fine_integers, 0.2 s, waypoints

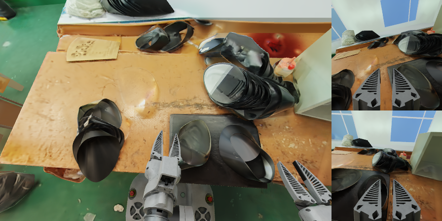R 348 -390 168, 87 8 -48, 11 -99 3, 42. L 427 15 166, 85 -4 -53, -16 -97 -18, 45. Camera 334 -4 668, 36 6 -93, 6 -100 -4
34783,-39029,16773,-26729,-1785,-15827,4196,42704,1475,16576,-26598,3467,-14803,4461

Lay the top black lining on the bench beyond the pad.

33836,-39169,19290,-26362,-1603,-16448,4382,41159,7649,15870,-25511,4608,-14309,4012
